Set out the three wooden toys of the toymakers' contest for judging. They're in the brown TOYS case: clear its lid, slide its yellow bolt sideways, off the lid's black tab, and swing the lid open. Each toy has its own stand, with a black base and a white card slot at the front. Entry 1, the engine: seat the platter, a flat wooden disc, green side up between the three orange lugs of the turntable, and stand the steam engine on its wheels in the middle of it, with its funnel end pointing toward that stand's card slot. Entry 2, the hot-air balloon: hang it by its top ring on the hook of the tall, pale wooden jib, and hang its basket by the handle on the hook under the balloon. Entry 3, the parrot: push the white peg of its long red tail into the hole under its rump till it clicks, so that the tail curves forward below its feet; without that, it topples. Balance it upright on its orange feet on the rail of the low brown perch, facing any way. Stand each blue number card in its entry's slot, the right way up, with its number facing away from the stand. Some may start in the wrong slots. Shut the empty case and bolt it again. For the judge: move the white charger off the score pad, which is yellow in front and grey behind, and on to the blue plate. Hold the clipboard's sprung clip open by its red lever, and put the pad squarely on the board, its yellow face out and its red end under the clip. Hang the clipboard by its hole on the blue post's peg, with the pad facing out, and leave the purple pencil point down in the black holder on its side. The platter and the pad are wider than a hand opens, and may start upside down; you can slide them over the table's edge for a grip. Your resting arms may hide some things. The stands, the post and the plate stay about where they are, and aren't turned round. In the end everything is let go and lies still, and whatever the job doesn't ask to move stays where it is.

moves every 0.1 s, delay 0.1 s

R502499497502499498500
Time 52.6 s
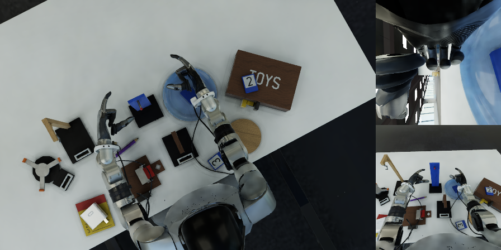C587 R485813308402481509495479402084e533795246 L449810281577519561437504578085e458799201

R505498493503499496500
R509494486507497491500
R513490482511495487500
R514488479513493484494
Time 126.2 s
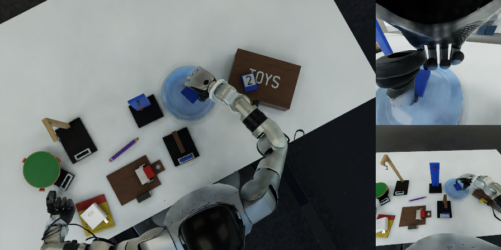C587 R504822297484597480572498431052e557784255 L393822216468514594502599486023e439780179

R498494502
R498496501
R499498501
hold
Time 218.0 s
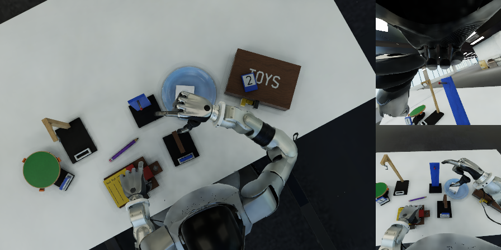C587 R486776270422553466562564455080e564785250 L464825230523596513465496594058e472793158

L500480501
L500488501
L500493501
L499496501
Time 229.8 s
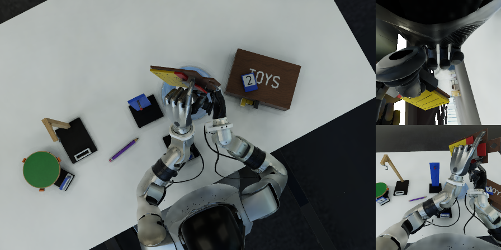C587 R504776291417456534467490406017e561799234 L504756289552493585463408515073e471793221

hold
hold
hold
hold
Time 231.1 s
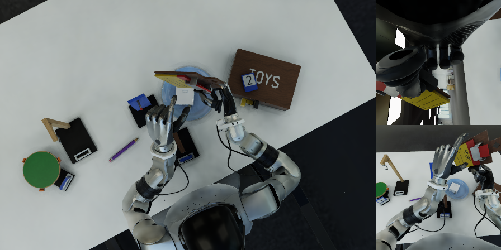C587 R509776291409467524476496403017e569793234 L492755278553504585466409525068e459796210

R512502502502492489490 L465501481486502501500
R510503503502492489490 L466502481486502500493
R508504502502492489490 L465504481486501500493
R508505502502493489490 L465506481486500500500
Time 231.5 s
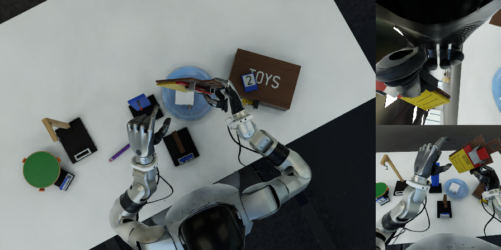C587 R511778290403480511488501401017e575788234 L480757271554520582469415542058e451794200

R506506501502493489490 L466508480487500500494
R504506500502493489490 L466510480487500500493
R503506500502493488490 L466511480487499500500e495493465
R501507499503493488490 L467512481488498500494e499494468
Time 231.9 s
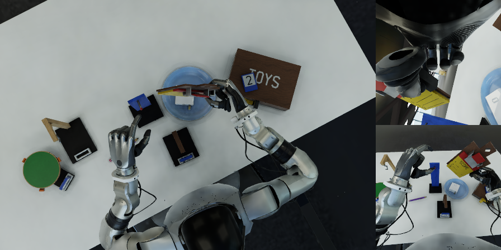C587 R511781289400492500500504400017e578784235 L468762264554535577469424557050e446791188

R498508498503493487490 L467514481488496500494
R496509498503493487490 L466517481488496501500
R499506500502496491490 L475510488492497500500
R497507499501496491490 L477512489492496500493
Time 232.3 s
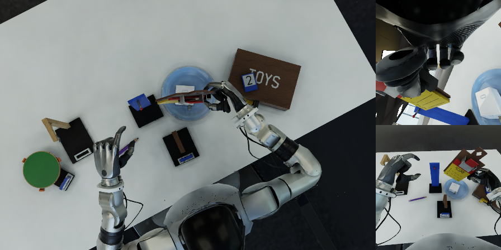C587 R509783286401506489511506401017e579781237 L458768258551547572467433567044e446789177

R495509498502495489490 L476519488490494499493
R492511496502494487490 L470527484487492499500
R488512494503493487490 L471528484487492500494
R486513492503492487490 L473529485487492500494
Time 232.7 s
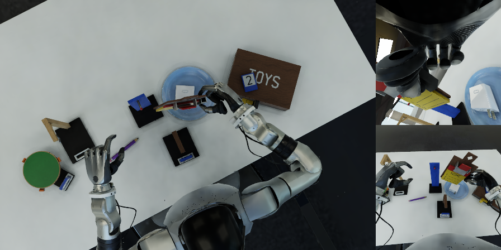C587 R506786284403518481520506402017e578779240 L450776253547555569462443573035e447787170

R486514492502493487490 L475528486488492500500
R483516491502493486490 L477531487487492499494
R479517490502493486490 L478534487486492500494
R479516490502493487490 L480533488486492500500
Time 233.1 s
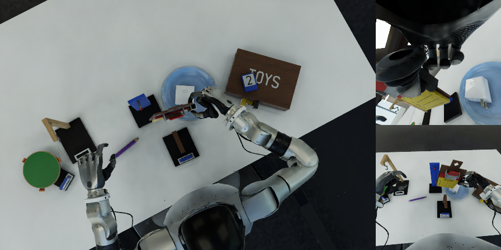C587 R499791279410533471532505406017e575779244 L443786248543564563455455577026e449785165

R479518492501494488490 L483536489485492499500
R477519494502495489490 L483538489484492499500
R478518496501496490490 L485537490485492499500
R483518505501499492490 L487538490485493498500
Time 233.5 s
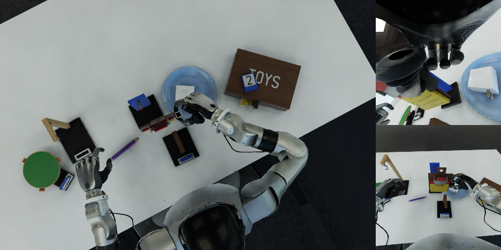C587 R490796274418544462543503410017e569781249 L439798245539574555448468580025e450784164

R486517512501501494490 L488541490484493497500
R488514515501501496490 L489538490485493497500
R493510514501502497490 L491535492486494498500
R497505513 L494530493488495498500
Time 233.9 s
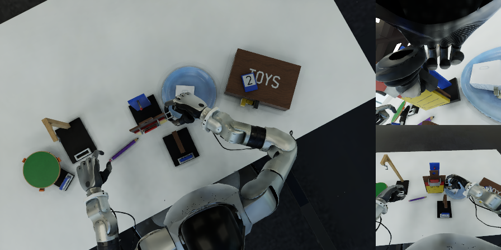C587 R484801275422549460546500411017e563783253 L437810243539581545443483580025e449785165

R498502511 L495527494490496498500
R498500510 L496523494492496498500
R498499509 L495519495493496499500
R499498509 L495513496495497500500
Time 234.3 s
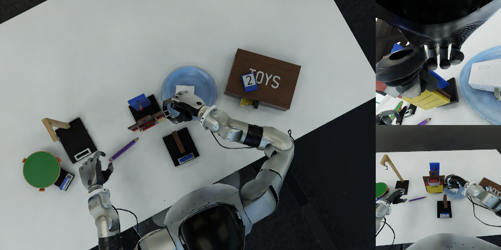C587 R483804277423550460545499411017e561784253 L436818242539584537440493579025e449786167

R500497508 L496511496496498500500
R501496508 L496510497496498499500
R500496507 L497510497496498499500
R500496507 L496510497496497499500
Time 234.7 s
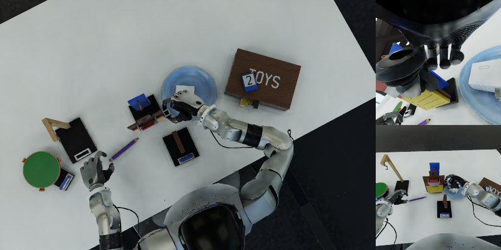C587 R483804277423550460545499411017e561784253 L436822242540585534439497579025e449787168

R501496506 L497510496496497500500
R501497505 L496508497497498500500
R501498503 L496505497
R501500502 L496502497
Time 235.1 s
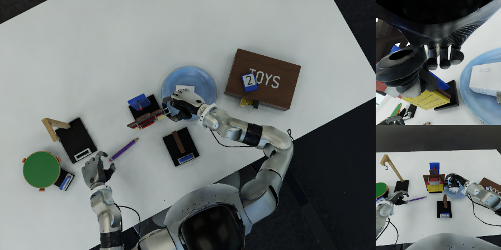C587 R483803278422550462544500410017e560784253 L436825241540586532438500578025e449788169

L497501498
L496501498
L496501498
L497500498
L497499498
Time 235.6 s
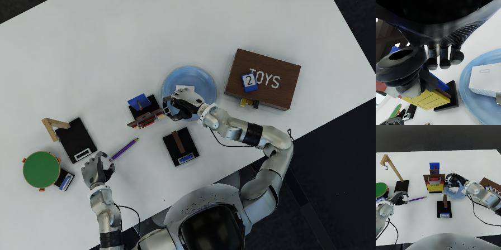C587 R483803279422550462544501410017e560784254 L436825241540586532438500578025e449788169

L498500499
hold
hold
hold
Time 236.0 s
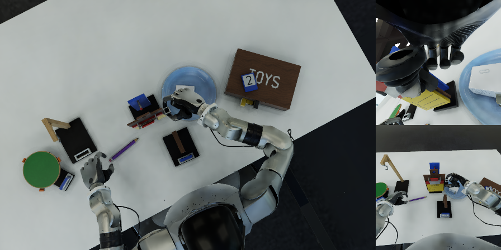C587 R483803279422550462544501410017e561784253 L436825241539586532437500578025e449787169

R499500500500500502490
R499500500500500503490
R499500500499500504490
R498500499499499504490
R497500500499499503490
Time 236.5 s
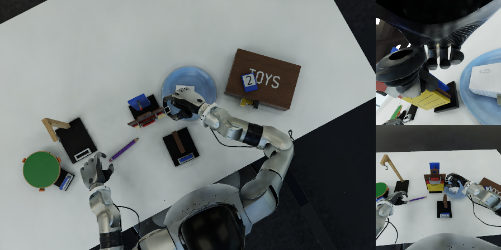C587 R483803279421548462544502410017e561784253 L436825241539586532437500578025e449787169

R497500502
R495501506
R493501509
R492501511
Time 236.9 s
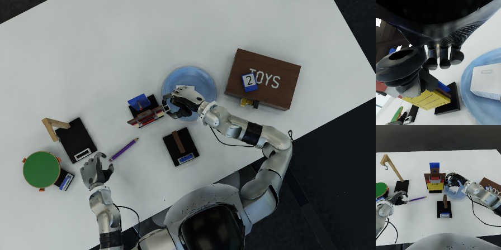C587 R482803281420546462544502410017e560785253 L435825241539586532437500578025e449787169

R493503511
R494504510
R494505508
R496504504
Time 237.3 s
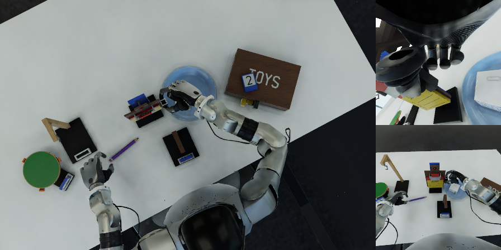C587 R480804285419546462543502410017e556785255 L436825241539586532437500578025e449787169

R496504503
R496504503
R495503503
R496504502
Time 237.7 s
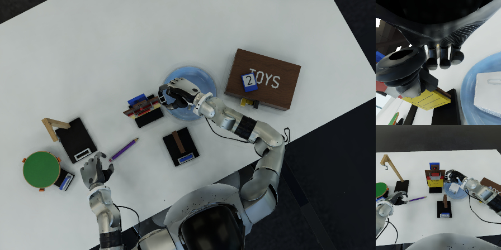C587 R479805287419546462543502410017e554785255 L436825241539586532437500578025e449787169

R496506501
R496506500
R497505500
R498504499
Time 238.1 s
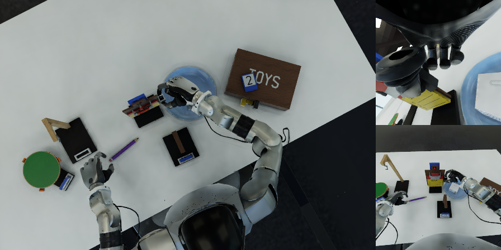C587 R478806288419545462544503410017e553785255 L436825241539586532437500578025e449787169

R499503499
R499503499
R499503499
R499503498
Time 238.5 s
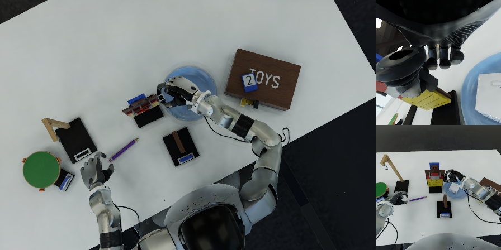C587 R478806288419545462544503410017e553786256 L436825241539586532437500578025e449787169

R500503498
R500502498
R500502498
R500502498
R500502499
R500502499
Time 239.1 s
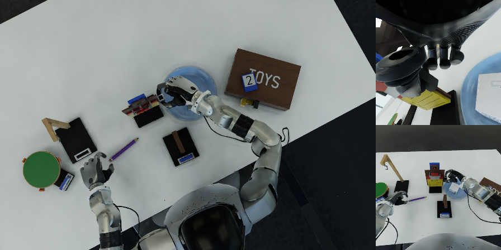C587 R478807288419545462544503410017e552786256 L436825241539586532437500578025e449788169

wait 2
R500501499500500500514 L502503501
R500501500500500500512 L503506502
R500501500500500500520 L505512504
R500497502500501502513 L507517506
R500496502500501502509 L508517506
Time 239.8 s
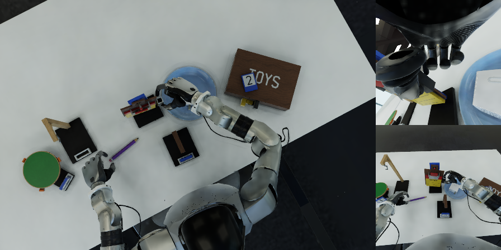C587 R478808287421547461545501411029e552786256 L437827242540586532437500578025e449789170

R500496502 L507516505
R503496503 L505511503
R507495504 L504508502
R515491507 L503504501
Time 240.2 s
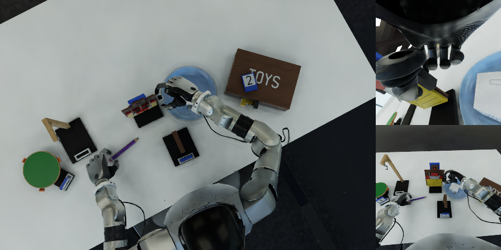C587 R479807288420546462544502410033e553785256 L438832244539586532437500578025e451791172

R521487509 L502502500
R519486509 L502502500
R515487507 L502502500
R508492503 L502502500
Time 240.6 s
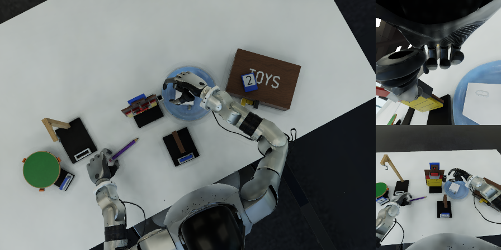C587 R485804292420546462544502410033e557783256 L438832244539586532437500578025e451791172

R505496501 L502502500
R501498499 L502502499500500500477
R501499500 L502502499500500499477
R501498501 L500500499500500500495
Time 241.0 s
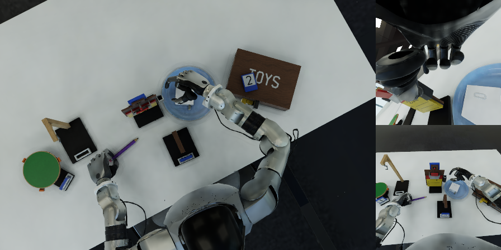C587 R486803292420546462544502410033e558782256 L439832244539586532437500578008e451791172

R501499501 L499500499500500500495
R501499500 L499500499500500500495
L499498499
L499496499
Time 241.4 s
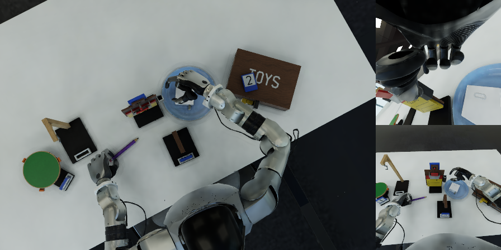C587 R486802292420545462544502410033e558782256 L439832244540586532438500578008e451791172

L500489500
L499482500
L499484502
L499484502
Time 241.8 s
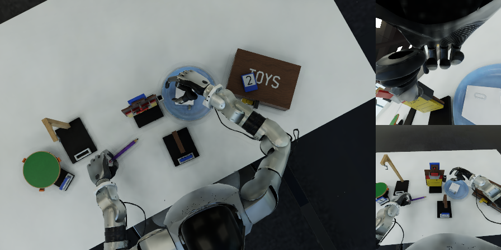C587 R486802292420545461544502410033e558782256 L439830243540586531437501578008e451791171

L500485502
L499484502
L499486501
L499488501
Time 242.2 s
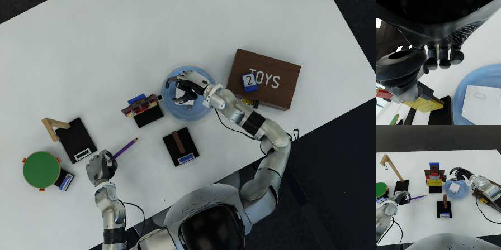C587 R486802292420545461544502410033e558782256 L439826243540586531437501578008e450790171

L499488501
L499488502
L499489501
L499492501
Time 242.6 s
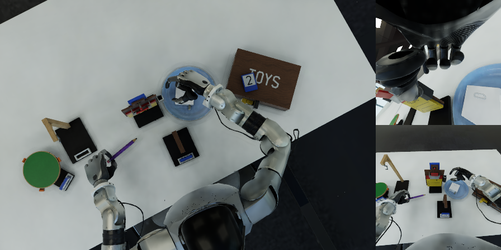C587 R486802292420545462544502410034e558782256 L439823243540586531437501578008e449789171

L499494502
L499496502
L499496502
L500496502
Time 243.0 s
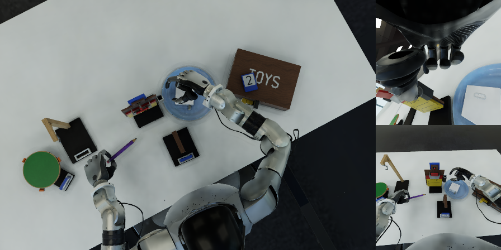C587 R486802292420545462544502410034e558782256 L439822243540586531437501578008e449788170

L500496502
L500496502
L499497501
hold
hold
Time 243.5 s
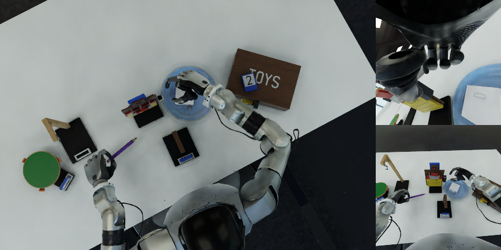C587 R486802292420545462544502410034e558782256 L439821244540586532437500578009e449788171

hold
hold
R502499505502499499500 L499495500501502502495
R505497509504498497500 L498489500503504504495
R510494520509495494500 L497478501505508507495
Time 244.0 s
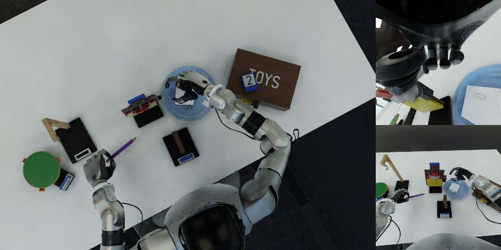C587 R487802293420546461545503411034e558781257 L438820244538587532439498579009e448787170

R514492528512492492500 L496470502508510509495
R517492532514490491500 L497463504510513512495
R519495532514490490500 L499462506510514513495
R515498523510492491500 L502462507510515514495
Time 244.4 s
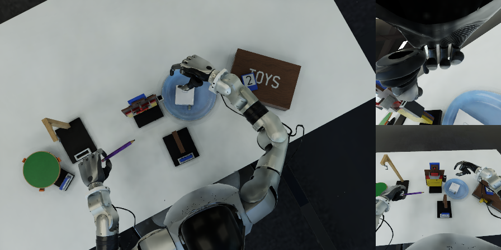C587 R491798302427557462553512416034e555777260 L437810244533588535450485585009e446783168

R511501516507494493500 L503464507510515514495
R507503507503497495500 L504466508510514514495
R502503503502498497500 L504467508510514514495
R501502500 L505469509509514514495
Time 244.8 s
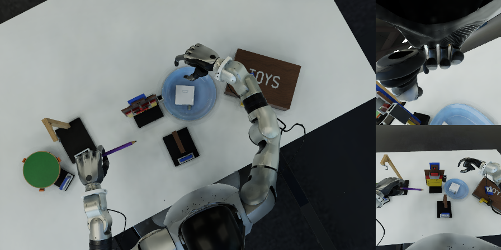C587 R494797308433565463558515420034e549774263 L438798247524589539470468590009e443778167

L506469509509514515495
L507471510508514516495
L507474510508513516495
L508475510507513516495
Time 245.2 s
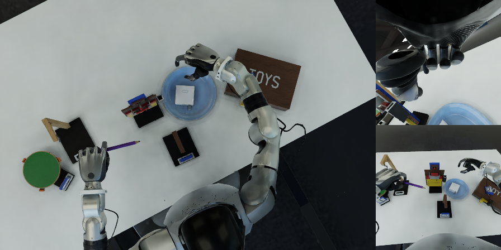C587 R495798308434566463559515420034e549774263 L442787251515588545497455589009e440774169

L508477510507512516495
L508478511507512516495
L509480512507512516495
L511484512505511517495
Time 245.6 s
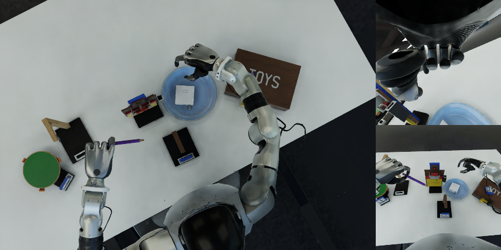C587 R494797308434566463559515421034e549773263 L446779254507586551518449584009e437770173

L512486512505511517495
L513487513505510517495
L516488513504511517495
L516490514504510517495
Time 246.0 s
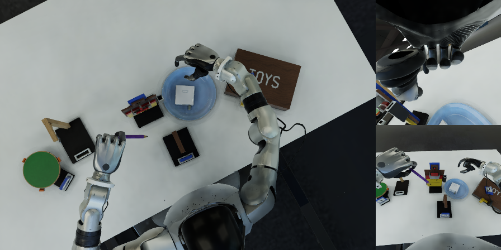C587 R495797308434566463559515421034e549773263 L452772259497582557542449575009e435767179

L517493514503510518495
L518495515502509518495
L519496516502508518495
L520497517502508518495
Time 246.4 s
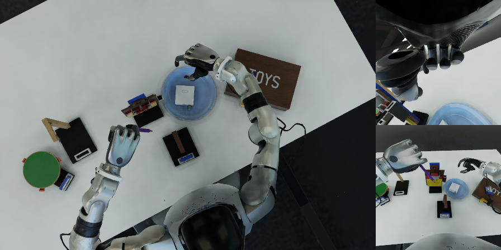C587 R495797308434566463559515421034e549773263 L459767264487576563563457565009e433765187

L520498517502507519495
L521499518502507520495
L521500519503506520495
L523501521503505520495
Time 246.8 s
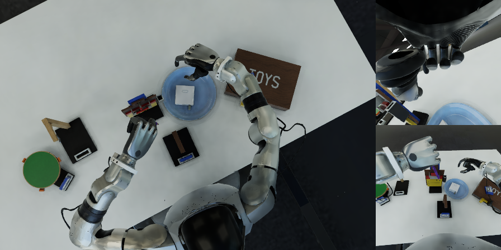C587 R495797308434566463559515421034e549773263 L469765269478568570579471554009e433764199

L523501522502504520495
L526503523502504520495
L526505523502503520495
L516505516502501514495
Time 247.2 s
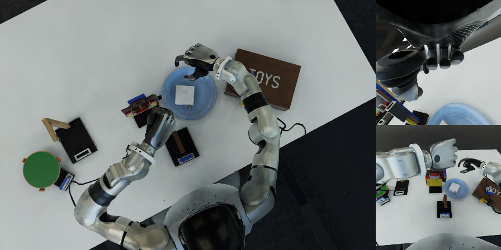C587 R495797308434566463559515421034e549773263 L480765276469558575588489546009e437763212

L510506517502500512495
L508507518502499510495
L511505518502500509495
L502506516502499506495
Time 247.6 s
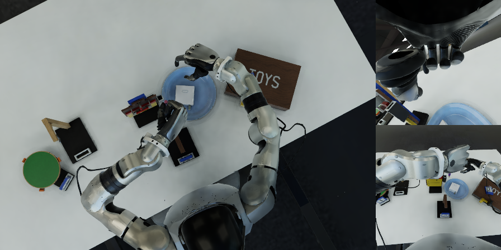C587 R495797308434566463559515421034e549773263 L485767281463552577590501543008e441762220

L496505514501499504495
L494503513
L496503511
L497501510
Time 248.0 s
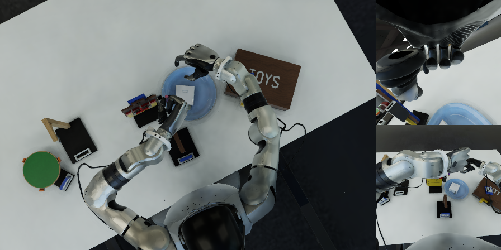C587 R495797308434566463559515421034e549773263 L485770284460549577590506543008e442762222

L497501509
L495502509
L495502508
L497500507
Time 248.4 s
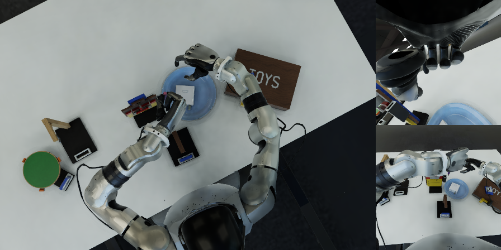C587 R495797308434566463559515421034e549773263 L483772286460549577590506543008e443762222

L498498505
L499497504
L500497503
L499497503
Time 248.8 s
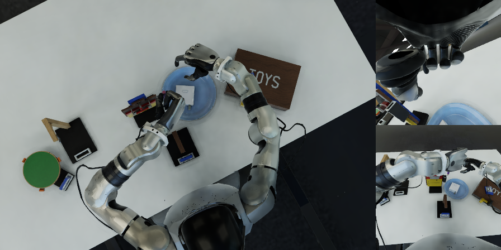C587 R495797308434566463559515421034e549773263 L483772287460549577590506543008e443763222

L499497503
L500497502
L500497502
L500497501
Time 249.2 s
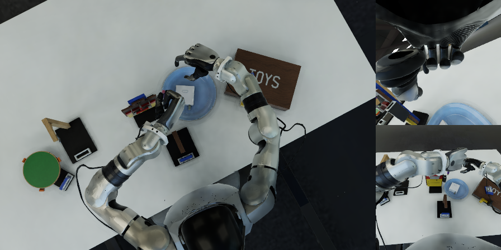C587 R495797308434566463559515421034e549773263 L483772287460549577590506543008e443763222

L500497501
L501498500
hold
hold
